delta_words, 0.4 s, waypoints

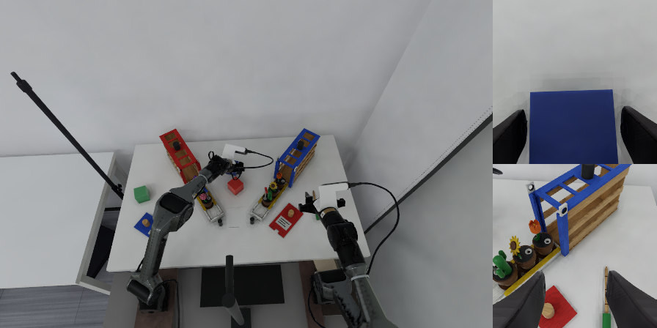R 217 805 412, -10 56 82, 99 0 12, 45. L -85 997 659, 14 84 52, 97 0 -26, 69. Camera 1032, -2 83 56, 100 2 0

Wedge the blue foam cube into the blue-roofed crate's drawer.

R right 0 close 1 L right 0 close 25
